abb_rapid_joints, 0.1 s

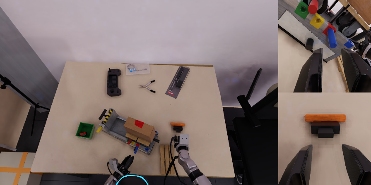R joints -33 -73 44 -5 88 8 -26, 358 -243 50, 83 0 -55, -2 -100 -2, 42. L joints 10 36 -36 -36 -62 -7 11, 220 36 81, 84 -53 -14, -26 -60 76, 26. Camera 67 -24 1099, 48 3 -88, 5 -100 -1
T_ROB_R: MoveAbsJ [-33.0,-72.9,44.2,-4.8,88.5,8.1,-26.2], vmax, fine, tool0;
T_ROB_R: g_MoveTo 41.6;
T_ROB_L: MoveAbsJ [10.3,36.1,-36.2,-36.0,-62.1,-7.2,11.4], vmax, fine, tool0;
T_ROB_L: g_MoveTo 25.7;

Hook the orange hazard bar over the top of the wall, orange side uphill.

T_ROB_R: MoveAbsJ [-33.4,-72.3,44.6,-3.8,87.5,8.2,-26.0], vmax, fine, tool0;
T_ROB_L: g_MoveTo 26.9;
